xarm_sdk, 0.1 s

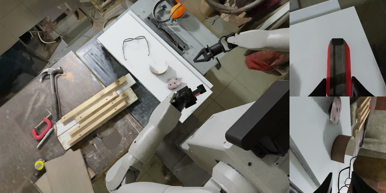R 385 -285 122, 31 86 -41, 14 38 91, 22. L 257 -135 91, -17 -56 -81, -96 30 0, 29. Camera 280 203 1152, 14 -13 -98, -68 -73 0
right.set_servo_cartesian([384.6, -284.8, 121.6, 114.0, -0.1, 160.4])
right.set_gripper_position(212)
left.set_servo_cartesian([257.3, -134.6, 91.0, 179.9, -36.0, -107.2])
left.set_gripper_position(277)

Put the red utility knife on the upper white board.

right.set_gripper_position(223)
left.set_servo_cartesian([253.6, -140.0, 93.8, 180.1, -36.5, -106.3])
left.set_gripper_position(0)
